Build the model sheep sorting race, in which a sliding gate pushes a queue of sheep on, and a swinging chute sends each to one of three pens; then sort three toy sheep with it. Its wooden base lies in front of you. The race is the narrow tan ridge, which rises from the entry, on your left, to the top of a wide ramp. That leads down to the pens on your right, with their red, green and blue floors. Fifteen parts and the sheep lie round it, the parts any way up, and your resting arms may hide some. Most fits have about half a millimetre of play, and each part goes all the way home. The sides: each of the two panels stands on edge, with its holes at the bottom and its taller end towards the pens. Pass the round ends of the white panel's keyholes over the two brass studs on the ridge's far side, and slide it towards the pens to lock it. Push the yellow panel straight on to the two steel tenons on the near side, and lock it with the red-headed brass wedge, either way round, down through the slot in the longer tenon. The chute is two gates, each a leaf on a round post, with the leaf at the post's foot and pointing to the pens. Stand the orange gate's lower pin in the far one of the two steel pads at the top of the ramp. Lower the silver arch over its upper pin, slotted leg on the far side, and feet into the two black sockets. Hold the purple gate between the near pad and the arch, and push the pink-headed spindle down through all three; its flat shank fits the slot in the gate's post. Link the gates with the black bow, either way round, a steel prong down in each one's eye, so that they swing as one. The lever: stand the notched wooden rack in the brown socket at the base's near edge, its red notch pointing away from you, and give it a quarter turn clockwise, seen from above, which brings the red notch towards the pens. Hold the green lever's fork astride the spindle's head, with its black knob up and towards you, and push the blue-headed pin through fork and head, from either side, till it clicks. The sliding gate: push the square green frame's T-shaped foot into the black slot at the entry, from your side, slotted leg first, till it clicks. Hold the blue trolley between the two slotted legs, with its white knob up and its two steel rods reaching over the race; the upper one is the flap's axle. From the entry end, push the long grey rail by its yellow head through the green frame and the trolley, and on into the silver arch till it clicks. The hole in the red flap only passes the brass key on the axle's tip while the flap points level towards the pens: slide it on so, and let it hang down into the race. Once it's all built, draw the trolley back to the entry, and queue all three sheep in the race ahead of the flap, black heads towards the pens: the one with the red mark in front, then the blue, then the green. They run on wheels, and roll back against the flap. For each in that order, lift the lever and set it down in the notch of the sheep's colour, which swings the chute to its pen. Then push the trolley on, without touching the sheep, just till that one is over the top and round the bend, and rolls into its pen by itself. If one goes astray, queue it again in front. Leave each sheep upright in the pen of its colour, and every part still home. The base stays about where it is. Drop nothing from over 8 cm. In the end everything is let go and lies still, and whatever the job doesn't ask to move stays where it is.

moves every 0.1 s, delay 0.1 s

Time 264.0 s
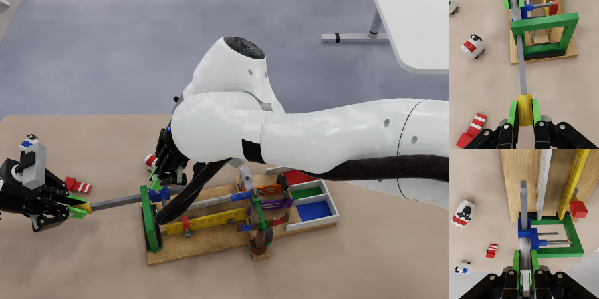C551 R463681367453587489523500403017e578597293 L427691358569571516523500403022e350602241

hold
L507500502
L515500503
L522500505
L522500505
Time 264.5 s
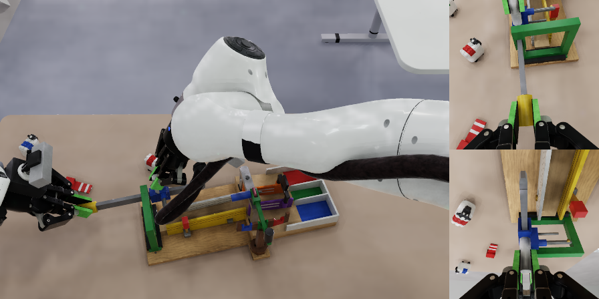C551 R463681367453587488523500403017e578597293 L431691359569571516523500403022e350601243

L520500505
L520500505
L521500505499501500490
L520500505
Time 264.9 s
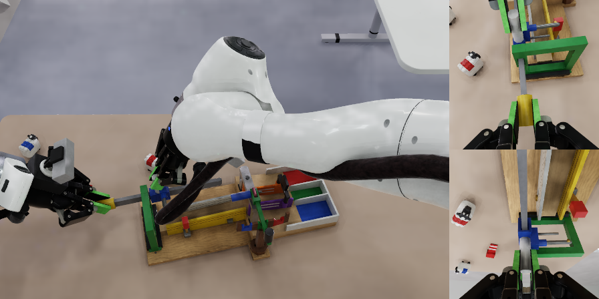C551 R463681367453587488523500403017e578597293 L441691361569571516523500403022e352600250

L513500503
L510500502
L510500501
L511500502
